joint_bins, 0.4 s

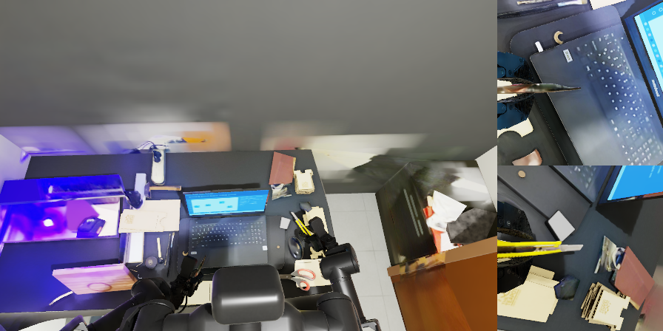R joints 18 -24 0 -115 3 50 30, 378 -275 91, 52 26 -81, 48 -87 3, 26. L joints 30 63 -25 -133 62 35 37, 202 210 94, 40 -17 -90, -38 -93 1, 12. Camera 57 -10 1467, 43 -1 -90, -3 -100 0

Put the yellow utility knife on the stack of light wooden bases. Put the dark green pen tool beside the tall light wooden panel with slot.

125 150 93 148 119 132 112 26 150 178 124 130 64 104 58 0
